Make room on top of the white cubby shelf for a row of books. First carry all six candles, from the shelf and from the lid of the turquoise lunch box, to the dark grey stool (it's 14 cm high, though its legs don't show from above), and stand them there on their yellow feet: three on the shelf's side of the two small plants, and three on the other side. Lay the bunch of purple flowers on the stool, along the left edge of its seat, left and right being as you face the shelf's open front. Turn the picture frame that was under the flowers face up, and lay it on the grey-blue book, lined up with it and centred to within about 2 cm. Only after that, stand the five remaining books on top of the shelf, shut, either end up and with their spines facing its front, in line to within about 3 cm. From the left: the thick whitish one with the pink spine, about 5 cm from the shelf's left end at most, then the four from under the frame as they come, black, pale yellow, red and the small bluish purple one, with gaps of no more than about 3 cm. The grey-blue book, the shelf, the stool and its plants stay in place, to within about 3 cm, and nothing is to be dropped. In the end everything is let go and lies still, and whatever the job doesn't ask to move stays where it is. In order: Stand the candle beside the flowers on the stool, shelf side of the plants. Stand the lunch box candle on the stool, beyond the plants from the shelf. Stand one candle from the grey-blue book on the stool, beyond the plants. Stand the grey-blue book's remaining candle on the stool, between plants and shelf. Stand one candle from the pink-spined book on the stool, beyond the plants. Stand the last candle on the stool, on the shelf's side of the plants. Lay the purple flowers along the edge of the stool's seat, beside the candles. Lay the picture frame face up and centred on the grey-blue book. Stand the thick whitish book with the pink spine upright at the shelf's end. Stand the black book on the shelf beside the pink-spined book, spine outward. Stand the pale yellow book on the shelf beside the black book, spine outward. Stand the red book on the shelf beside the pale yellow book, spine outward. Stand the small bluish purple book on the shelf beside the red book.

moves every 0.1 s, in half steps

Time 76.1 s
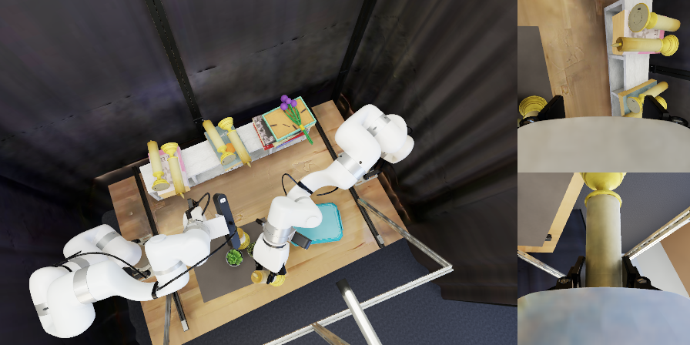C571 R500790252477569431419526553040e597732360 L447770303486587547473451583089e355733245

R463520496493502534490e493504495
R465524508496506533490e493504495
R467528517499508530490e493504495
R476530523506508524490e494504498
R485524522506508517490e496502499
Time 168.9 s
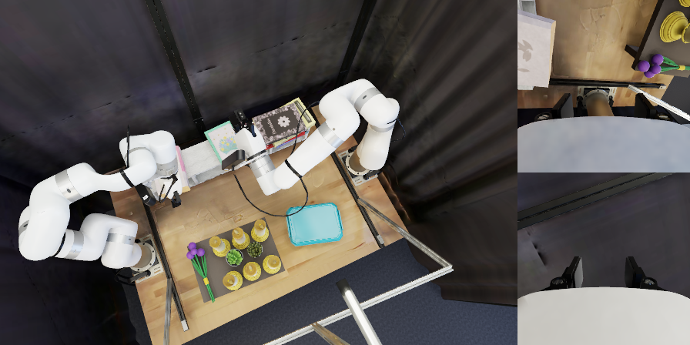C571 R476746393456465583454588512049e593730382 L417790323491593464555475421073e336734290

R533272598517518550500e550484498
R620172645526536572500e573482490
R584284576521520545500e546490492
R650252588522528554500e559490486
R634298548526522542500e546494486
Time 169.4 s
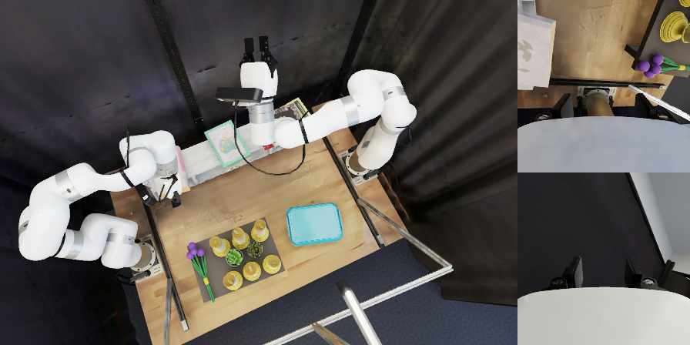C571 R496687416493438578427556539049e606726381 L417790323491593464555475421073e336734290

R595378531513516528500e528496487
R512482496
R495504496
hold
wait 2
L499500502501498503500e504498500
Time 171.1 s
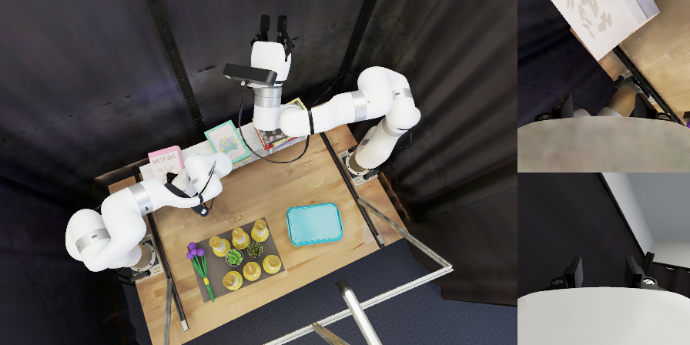C571 R509671420507433574424544547049e609726379 L416799330427567486566563460073e383727284

L509550514534484562500e629536520
L508558514533486560500e625550527
L506564511528490556500e613560535
L505566510524494550500e598566540
L502566507519496544500e583570541
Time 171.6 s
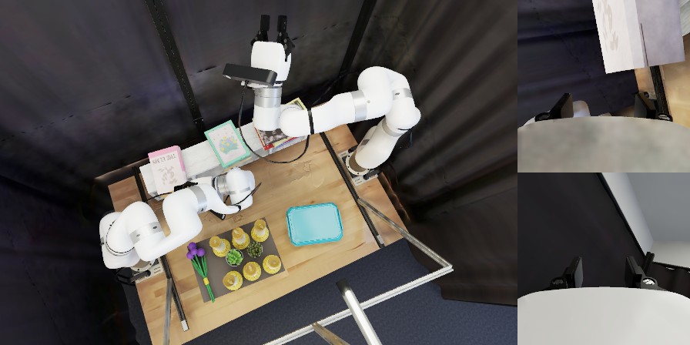C571 R509671420507433574424544547049e609726379 L417814333404525491526596489073e412741292

L499562504516498541500e568570539
L497556503512500535500e555564536
L496548500510500525500e540554529
L496536499506502517500e526540521
L498520499503502510500e515524512
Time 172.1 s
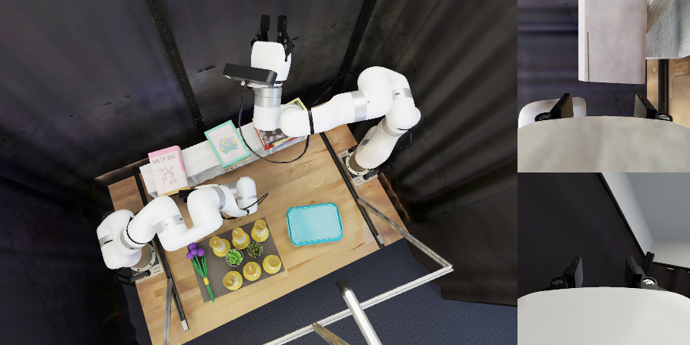C571 R509671420507433574424544547049e609726379 L415826333400501492501600499073e423754300

L500508500e507510505
hold
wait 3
L493502523e501506509
L480502567e497510525
L475500576e495512528
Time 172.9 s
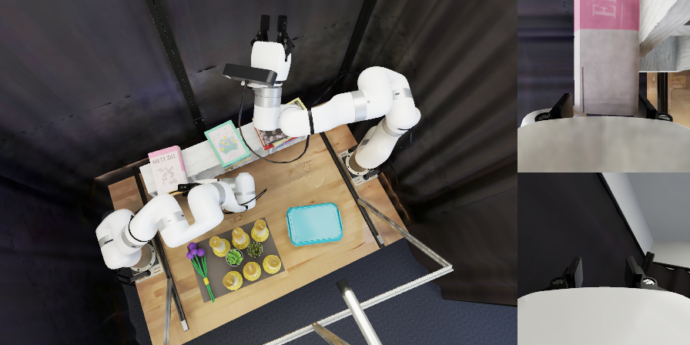C571 R509671420507433574424544547049e609726379 L413827342400500493500600499073e424756302

L486500535e497506514
L499500504
hold
hold
hold
L500500500500500500460
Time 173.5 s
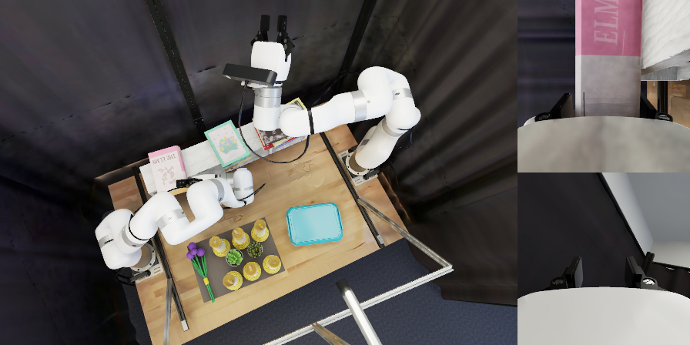C571 R509671420507433574424544547049e609726379 L412827345400500492500600500068e423757304

L500500500500500500460
L500500500500500500460
L500500500502500501460
L500500500502500501460
L500498500500500500460
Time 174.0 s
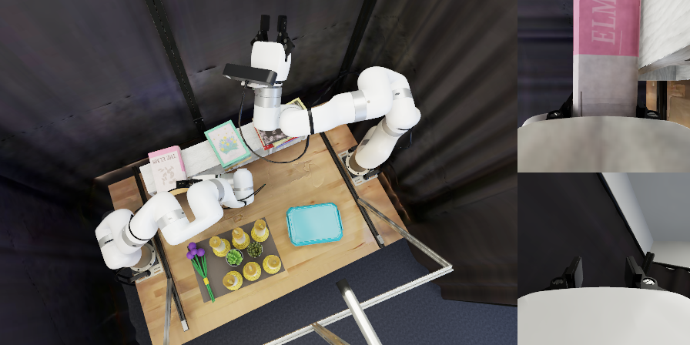C571 R509671420507433574424544547049e609726379 L412827345400501492501600500057e423756304

L495476502488502498490
L488454504479506494490
L477448508475510492490
L469448509471514493490
L465454508470518495490
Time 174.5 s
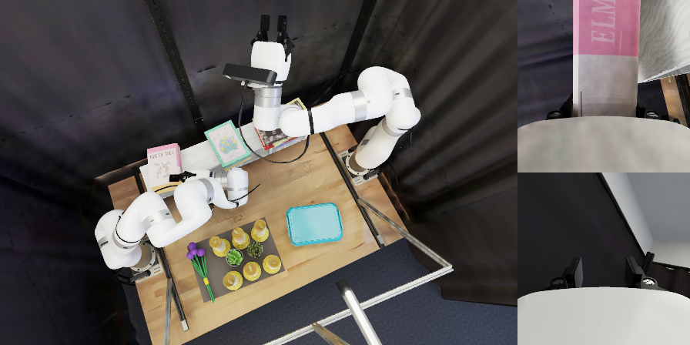C571 R509671420507433574424544547049e609726379 L407815347400505501505597476057e414745300

L467458507472520495490
L470460506474522496490
L469462507474522496490
L470466506473522498490
L472468506474522501490
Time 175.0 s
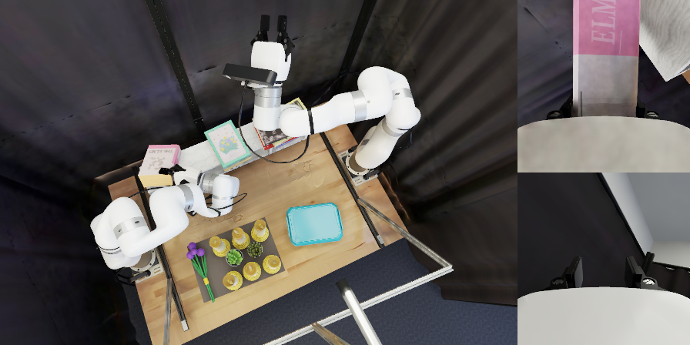C571 R509671420507433574424544547049e609726379 L400806350402510518500588452057e401734294

L474468505476524501490
L474470505476524501490
L474472505475524503490
L476474506477524504490
L477476504476524506490
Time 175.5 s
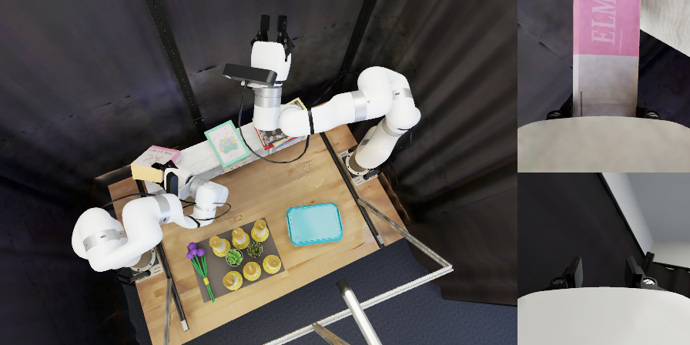C571 R509671420507433574424544547049e609726379 L394798352408515537485573433057e385727284

L479478505476526506490
L481480504478526507490
L482482502479526509490
L483484504479526509490
L484484502479526509490
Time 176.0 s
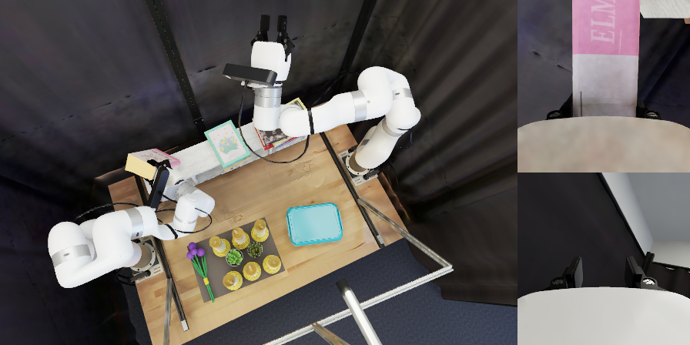C571 R509671420507433574424544547049e609726379 L390793354419518555461554425057e367725274

L484486502480526512490
L486490503482526512490
L489492502484526513490
L489494502483526515490
L489496502483528515490
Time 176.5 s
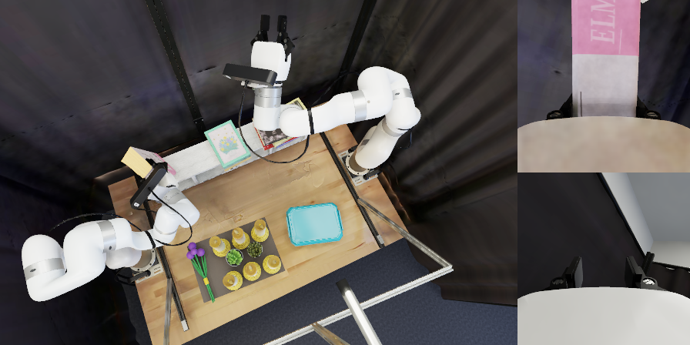C571 R509671420507433574424544547049e609726379 L387789356432520571436533430057e348729266

L489496500484528513490
L492498499485526516490
L494500500487526516490
L496502500493514508490
L496504500493514508490
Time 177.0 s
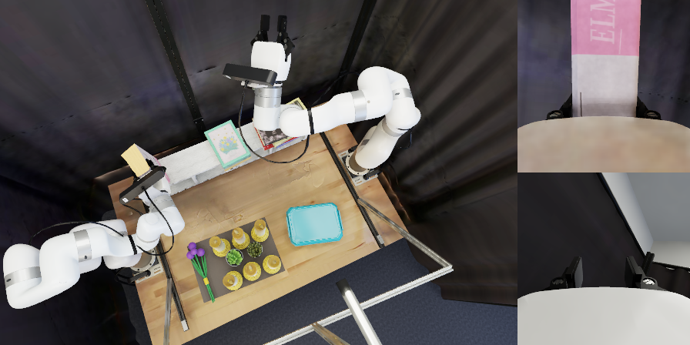C571 R509671420507433574424544547049e609726379 L385788356448521583418514445057e328739261

L499504502489526517490
L496506499490524515490
L496506499490522513490
L498504499495512507490
L496504499
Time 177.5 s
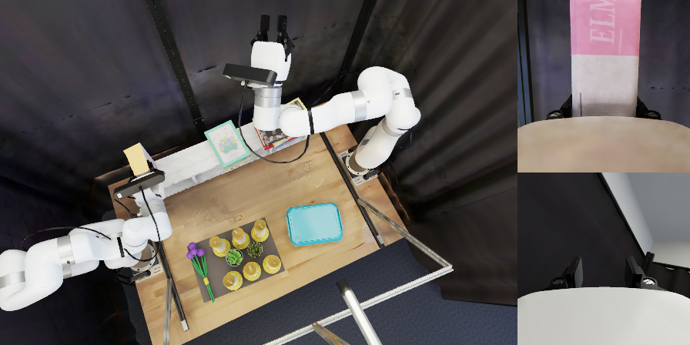C571 R509671420507433574424544547049e609726379 L385788356461522589409500460057e314752258

hold
hold
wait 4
L500504500498500499519
L500504500498500499519
L500502500500500500517
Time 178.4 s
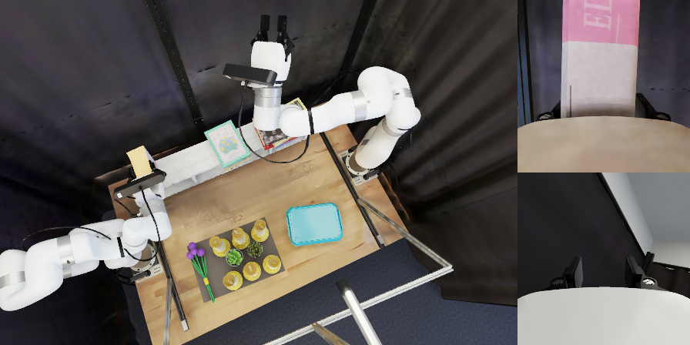C571 R509671420507433574424544547049e609726379 L385789356461523589409500460073e314752258

L502498501500500500505
hold
hold
hold
L505474487
L510446474
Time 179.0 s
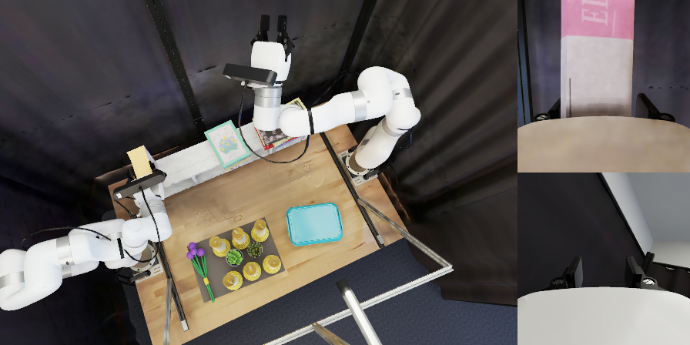C571 R509671420507433574424544547049e609726379 L385786354460523589409498459075e314752259

L518428470
L520428471
L513456484
L506484496
hold
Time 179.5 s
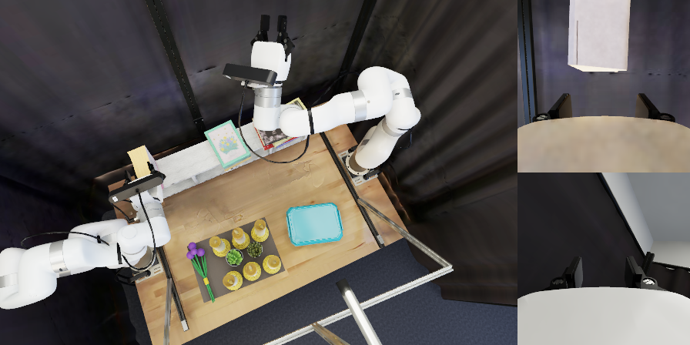C571 R509671420507433574424544547049e609726379 L388775350460523589409500459075e313753260

hold
L502498501e500500500
L507496503503502497500e503494503
L517496507505502493500e509488505
L525496508504502491500e518478509
L534492511505502487500e523470513
L541490516507502483500e528466515
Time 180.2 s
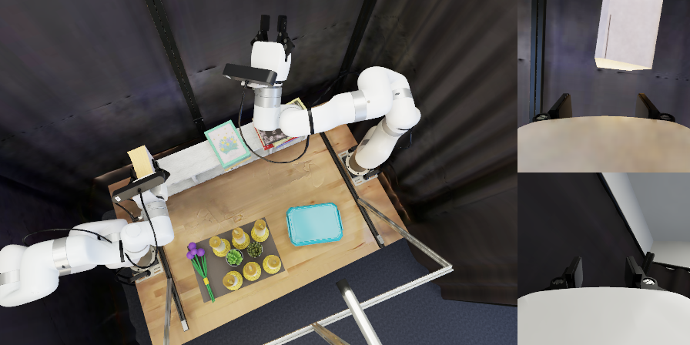C571 R509671420507433574424544547049e609726379 L394773352464522591408511461075e317748262

L547490518507502483500e534462517
L554492521507502481500e539460522
L562492524509504478500e545458522
L565494525509504476500e549458523
L571498527510502474500e557458524
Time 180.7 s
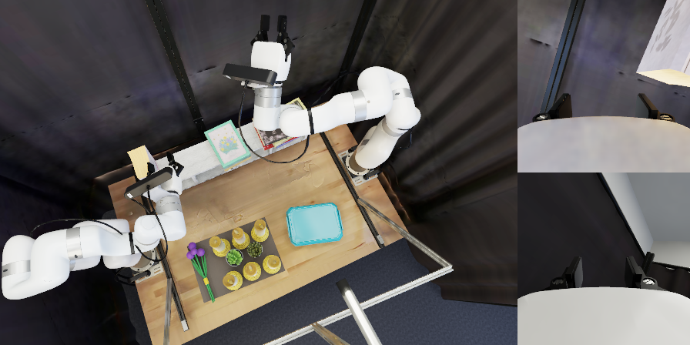C571 R509671420507433574424544547049e609726379 L410771358472520594413535466075e328738268

L576502530508502473500e565456525
L579504533509504471500e569462527
L581506534510504469500e573464526
L583512534509502471500e580468525
L587516536510502469500e587472525
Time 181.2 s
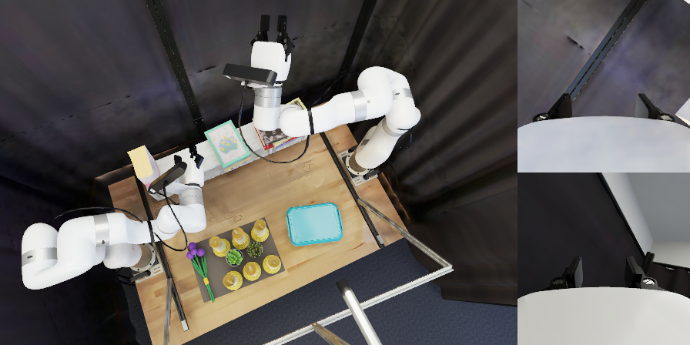C571 R509671420507433574424544547049e609726379 L430773366479518596425560472075e346729274

L586520538510504469500e589478526
L586524538510504469500e590484522
L586530538510504469500e595490522
L587534536510504469500e595496520
L582538536510504469500e594502517
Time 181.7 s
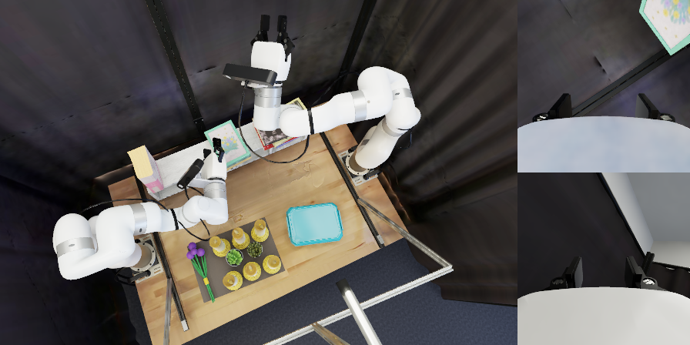C571 R509671420507433574424544547049e609726379 L453780375489514598447583482075e369725279

L581538534509506471500e591508514
L578542532508506473500e587514512
L575544529508508475500e584518511
L572546526507510477500e581522508
L565544527507508477500e578526504
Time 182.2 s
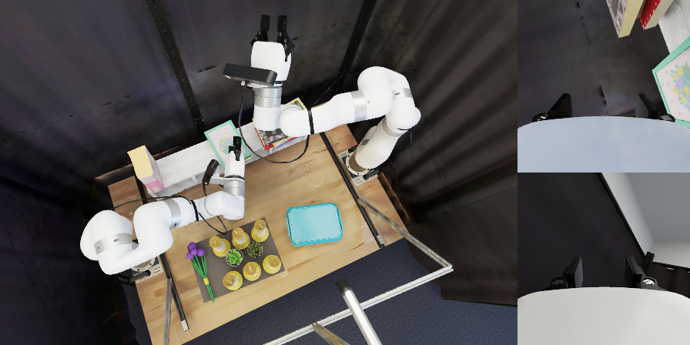C571 R509671420507433574424544547049e609726379 L476793383501507600474596493075e394729282

L560544523506508479500e573530505
L557544520505508481500e565530504
L554544517505508482500e561532502
L548540514504510484500e554532499
L541536511503510486500e546528498
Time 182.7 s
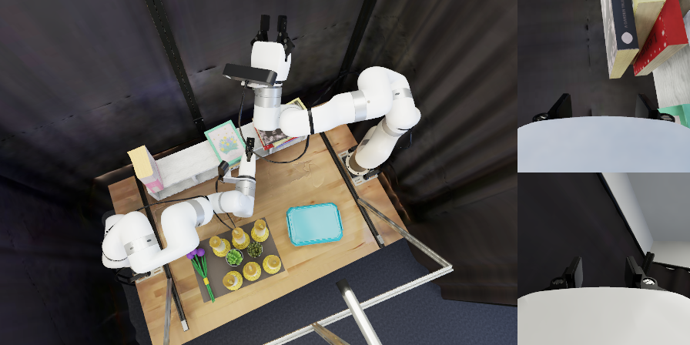C571 R509671420507433574424544547049e609726379 L490804387510503599492600498075e409737283

L532532510502506488500e539526500
L529528507502506490500e532524500
L526522506501506492500e526520499
L515516506e517514500
L509508504501502498500e511508500
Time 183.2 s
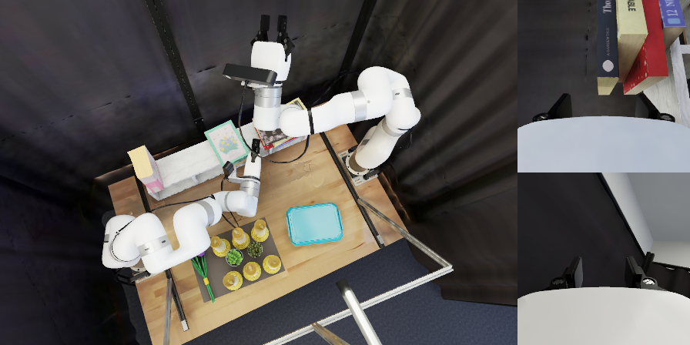C571 R509671420507433574424544547049e609726379 L496810389515501599499600500075e416742283

L504502501e504504500
hold
hold
hold
hold
L500502500500500500465
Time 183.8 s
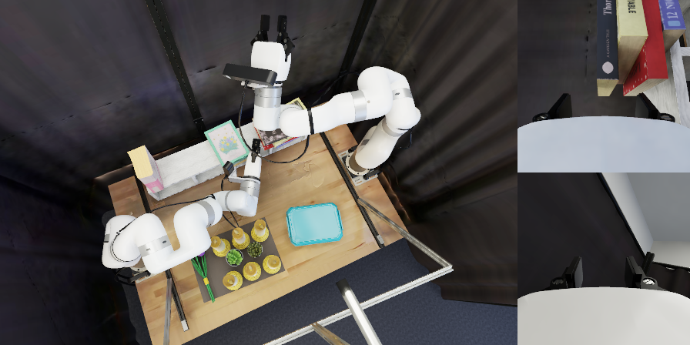C571 R509671420507433574424544547049e609726379 L496810389515500599500600500075e417742283

L500502500500500500465
L500500500500500500475
L500500500500500500493
hold
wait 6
L522498509e514512503
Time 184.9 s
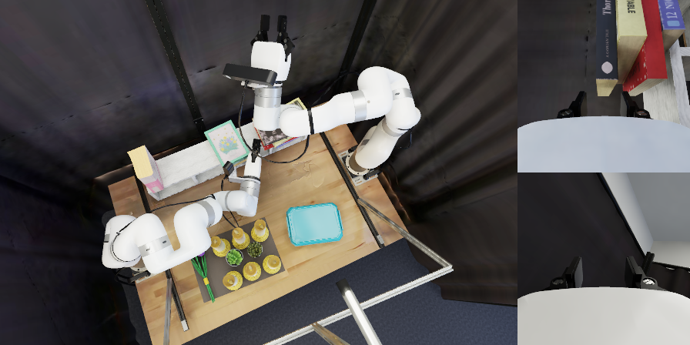C571 R509671420507433574424544547049e609726379 L496810389515500599500600500041e417742283

L560498523e536536512
L568498529e541540516
L539494515e522522511
L511494504
hold
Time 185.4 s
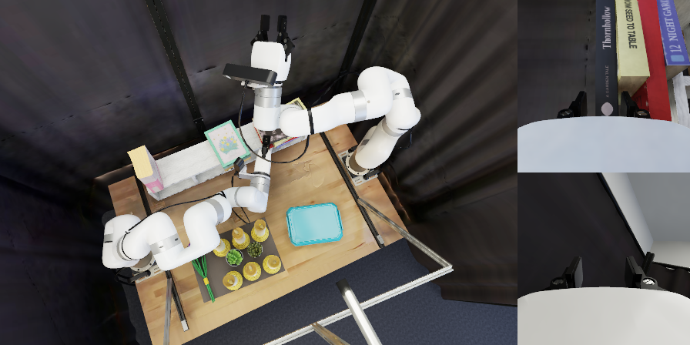C571 R509671420507433574424544547049e609726379 L507810393515500599500600500041e423748285

hold
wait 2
L500500500500500500460
L500500500500500500460
L500500500500500500471
L500502500500500500476
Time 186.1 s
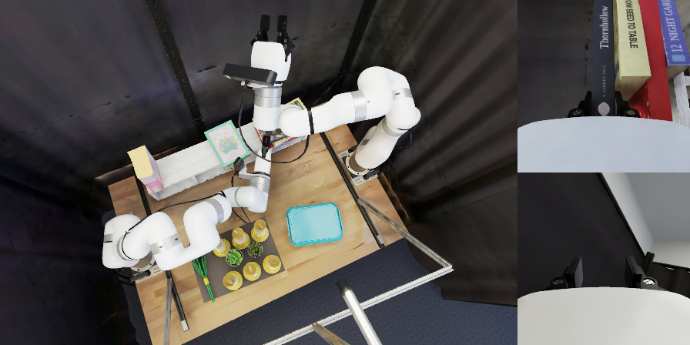C571 R509671420507433574424544547049e609726379 L506810393515500599500600500024e423748285

L500502500500500500477
L500500500500500500477
L501482496
L503464493
L505456487
L507454488
L505472493
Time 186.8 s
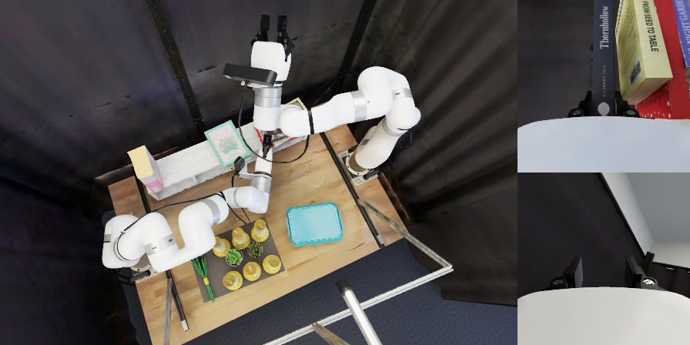C571 R509671420507433574424544547049e609726379 L507804391515501599499600499024e420745284

L501486498
L500494500
L500494500
L500494500
L500494500
L500496500
hold
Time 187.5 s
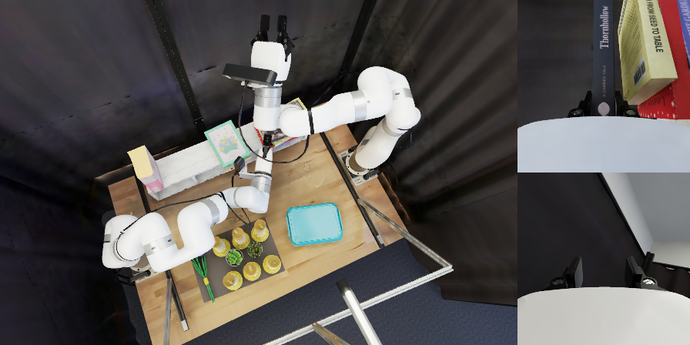C571 R509671420507433574424544547049e609726379 L507802391515501599500600499024e419744284

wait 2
L498496499e498498499
L492488499501498503490e494494500
L481478499502496507490e486486499
L471470497501492509490e477480498
L460460497500490511490e469474497
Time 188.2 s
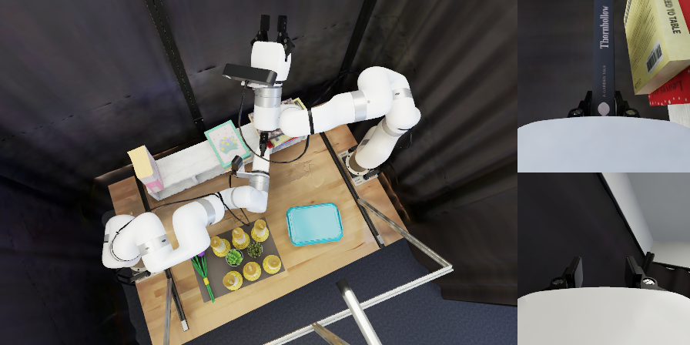C571 R509671420507433574424544547049e609726379 L502796390511500599494600501024e415741283

L455454495499490514490e459470495
L443450493498488516490e452466496
L433450491497486518490e444464495
L427450489495486519490e437464497
L420452484493486523490e429464496
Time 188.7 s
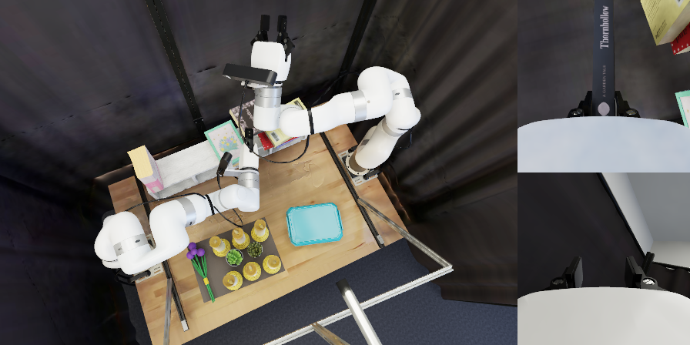C571 R509671420507433574424544547049e609726379 L485782388498503600475597496024e400732282

L413456481490486526490e422466496
L407464479487488527490e418470496
L404468476485488528490e413476498
L399478472482488530490e410480499
L401484468480492529490e406486498
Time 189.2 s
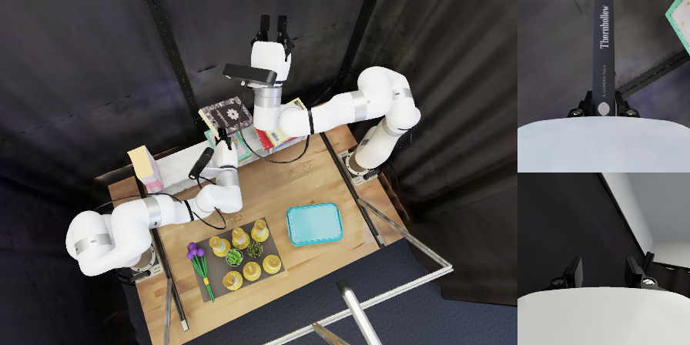C571 R509671420507433574424544547049e609726379 L459773382483514597450584479024e378726282

L401494468477494532490e404494504
L399502467474494533490e405500506
L402510466474496533490e406506504
L407514464475500531490e408514505
L413522460473502530490e410518506
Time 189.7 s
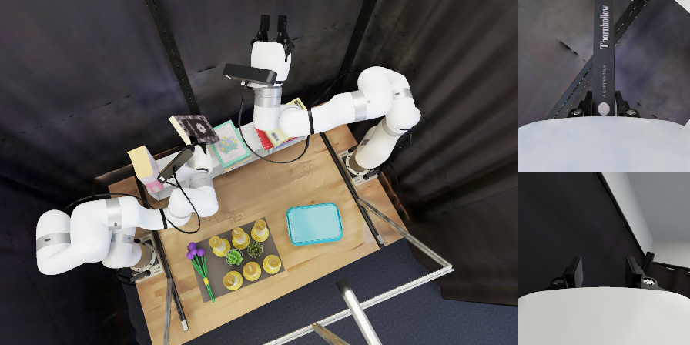C571 R509671420507433574424544547049e609726379 L432774374471530591428556459024e353727283

L419526460471504530490e415524508
L425528460471506530490e420528508
L431530462474508529490e426532508
L439532463475510525490e431534507
L445534466476510523490e440534507
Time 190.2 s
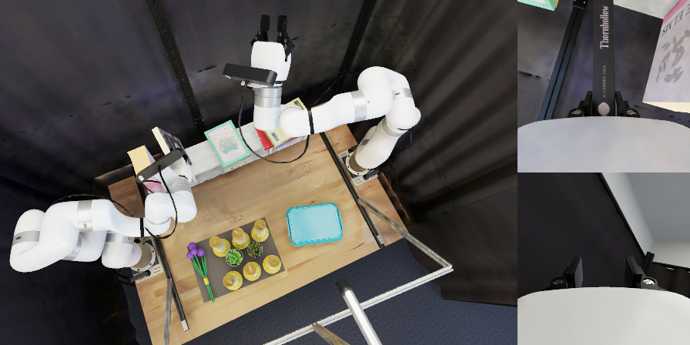C571 R509671420507433574424544547049e609726379 L412781364466544583414522454024e333735285

L452530469479510520490e448532508
L461528472482510519490e457530507
L468524477485510516490e466526506
L475520482489508513490e473522504
L484514487493506508490e481514504
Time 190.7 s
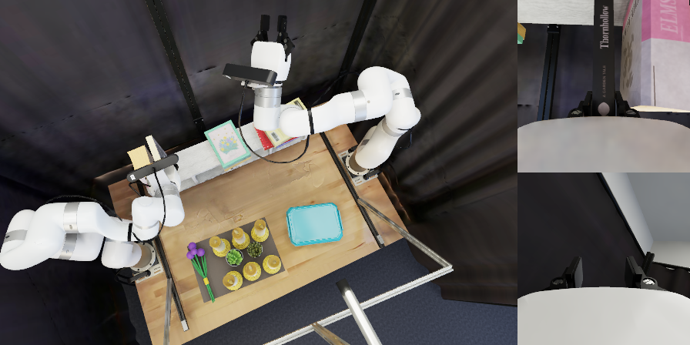C571 R509671420507433574424544547049e609726379 L403787358465551579409502458024e323742286

L493508491496504505490e491508501
L498504495e497502501
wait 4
L502502501
L500504500
L500506500
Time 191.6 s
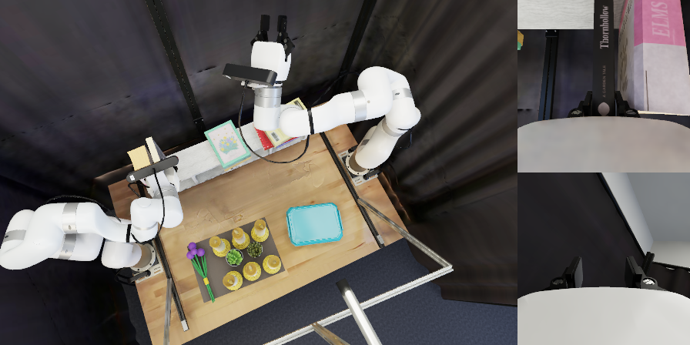C571 R509671420507433574424544547049e609726379 L402789357466552578408500460024e322743287

L500506500
L500504500
L500504500
L500506500
L500506500
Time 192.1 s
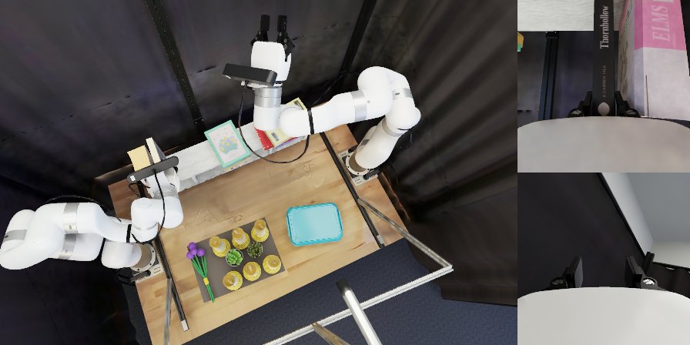C571 R509671420507433574424544547049e609726379 L402790357466552578408500460024e322743287

L500504500
L500504500
L500506500
L500506500
L499506502
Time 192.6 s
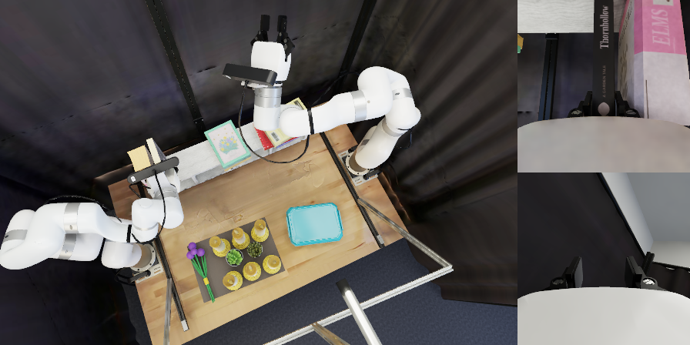C571 R509671420507433574424544547049e609726379 L402791357466552578408500460024e322743287

L501506503
L500506500
L500504500
L500500500
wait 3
L500500500500500500514
L500500500500500500508
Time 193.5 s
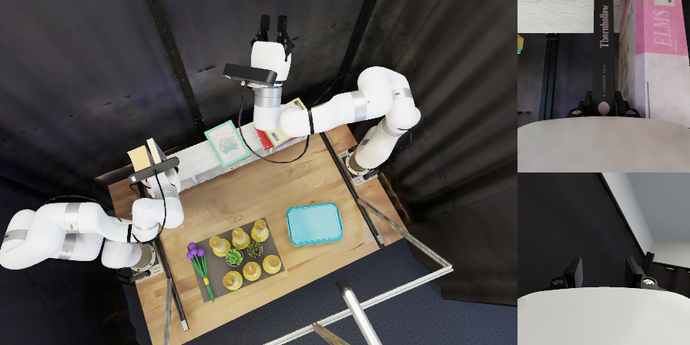C571 R509671420507433574424544547049e609726379 L402791357466551579408500460027e322742287

L500502500500500500506
hold
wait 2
L507486481
L517472462
L526460456
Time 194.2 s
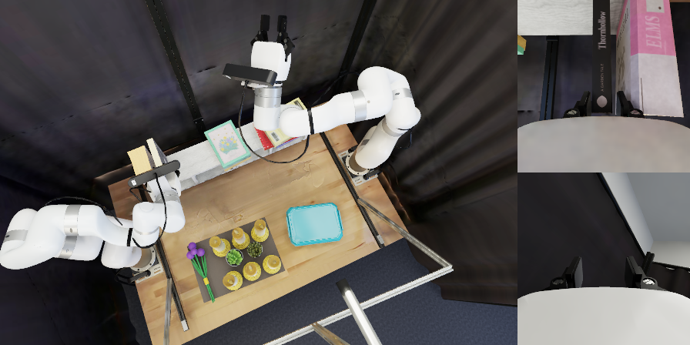C571 R509671420507433574424544547049e609726379 L404788352465552578409499460031e323741287

L526460456
L516476476
L508490497
L500498500
hold
L503496503e503498499
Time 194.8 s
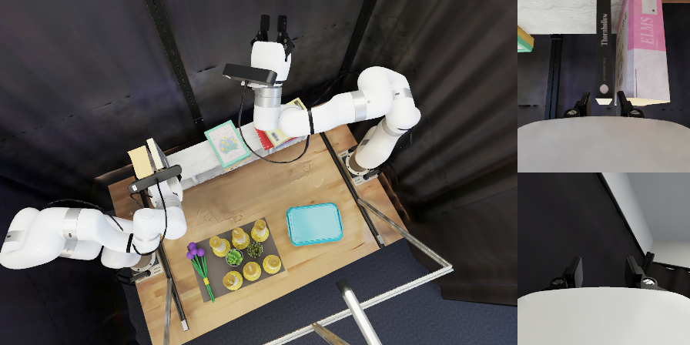C571 R509671420507433574424544547049e609726379 L407784348466551579408500460031e326740287

L515488512506502500500e511492498
L529478526512506502500e523484496
L542470536515508506500e534476496
L555462545519510507500e545470494
L570456553524514511500e557468492
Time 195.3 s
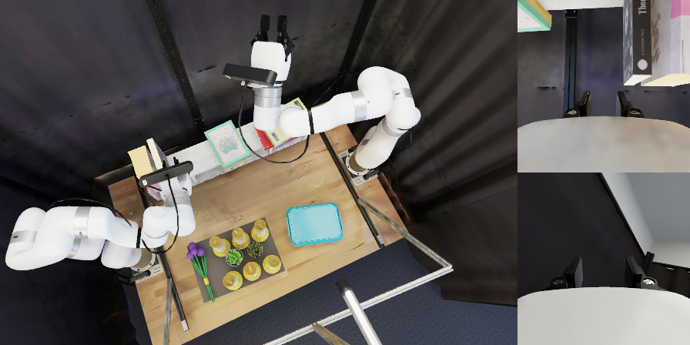C571 R509671420507433574424544547049e609726379 L416777356470540587406501467031e332735286

L581450557527516513500e566466489
L593448560530520518500e577466489
L605448560533522521500e585468490
L616454556533524526500e595472492
L626462551533526530500e602478490
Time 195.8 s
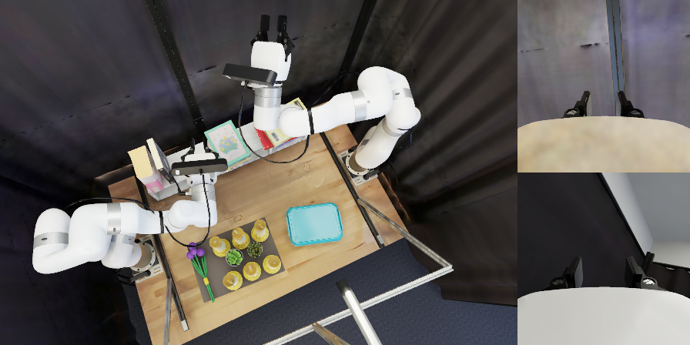C571 R509671420507433574424544547049e609726379 L448762372489504599401488490031e356727283

L635474546534528535500e606486492
L641488540533530541500e610494493
L642508532534532545500e610504493
L641528525532532549500e609512495
L640552516528530554500e608522499
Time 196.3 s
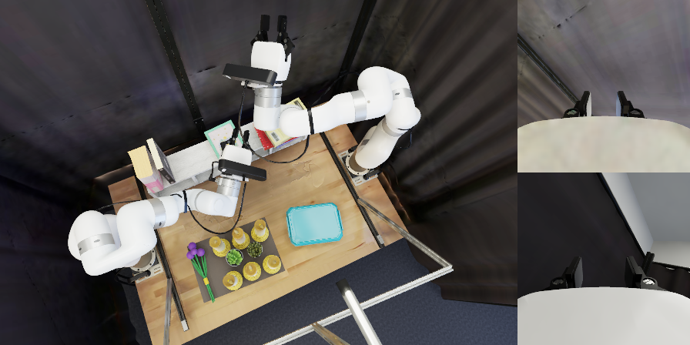C571 R509671420507433574424544547049e609726379 L487764380526475593416447510031e385727282

L631570510528530556500e606528498
L614586510527528558500e600536498
L596602512525524557500e592540501
L583610507521524555500e583544502
L564614508520522555500e574546503
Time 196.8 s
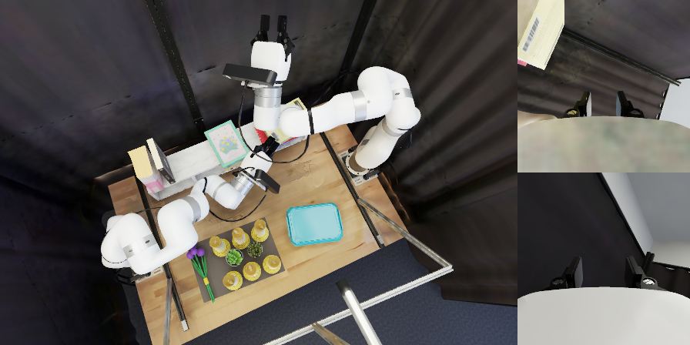C571 R509671420507433574424544547049e609726379 L514787380560479577455412511031e407736282

L548610510519520550500e565546504
L533606509517516545500e556544505
L520592510513512537500e545538505
L513574510510510530500e535532505
L508552507508508523500e525524503
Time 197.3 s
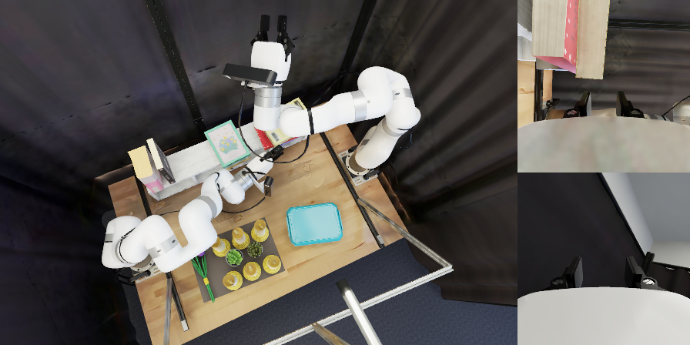C571 R509671420507433574424544547049e609726379 L522814382576497565494400502031e421746283

L502528505506504513500e513514501
L501508503e504504500
hold
hold
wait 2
L501500503500500500517
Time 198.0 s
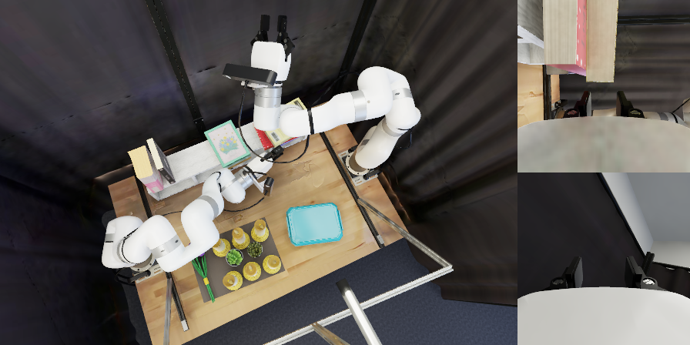C571 R509671420507433574424544547049e609726379 L522817383577500563500400499031e423748283

L501502503500500500517
L500502504498500499511
hold
L500498504
L500500504
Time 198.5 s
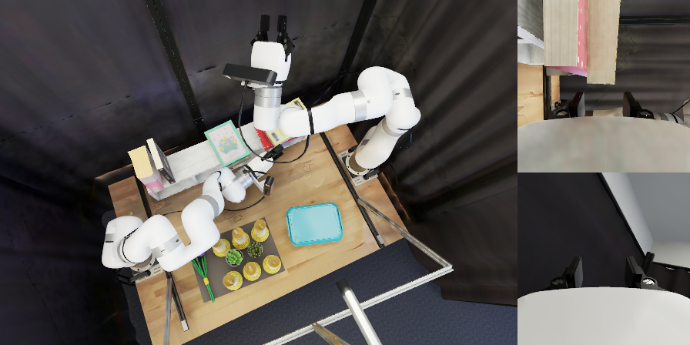C571 R509671420507433574424544547049e609726379 L523818383578500563500400500047e423748283

L500500504
L500500504
L502500505
L500500506
L500500504
